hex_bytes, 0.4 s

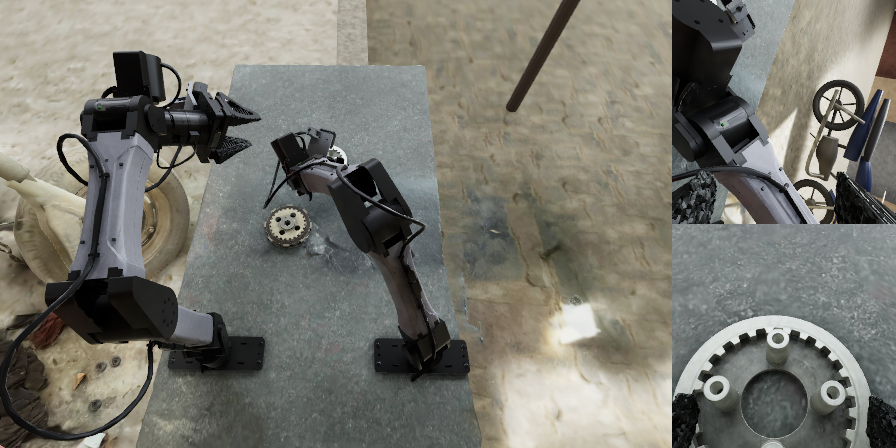R -29 811 632, 31 60 74, 93 -4 -36, 84. L -160 513 468, 72 53 44, 44 -85 29, 59. Camera 842, 0 88 47, 100 0 0

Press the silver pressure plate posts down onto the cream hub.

7EA80487E7F37F281F1A6800800800800800800621
